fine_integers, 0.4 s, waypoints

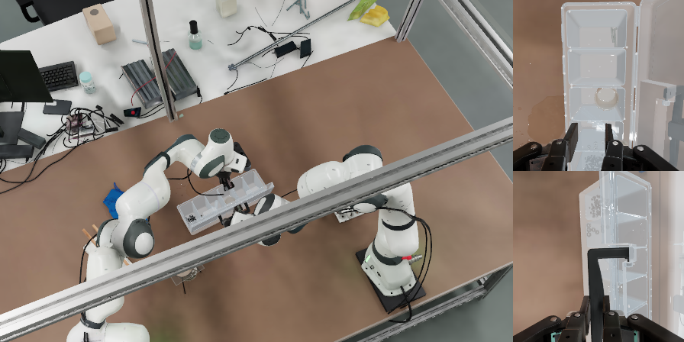R 347 -52 128, 67 10 -73, 73 8 68, 17. L 472 -53 179, 0 -1 -100, -99 -10 0, 32. Camera -693 316 2366, 46 -20 -86, -40 -92 0
34718,-5200,12767,16994,19105,7702,1727,47237,-5298,17870,23275,-21001,47,3214

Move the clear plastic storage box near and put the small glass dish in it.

34716,-5200,12762,16989,19104,7704,48,46362,2777,21855,22751,-20444,1262,8826
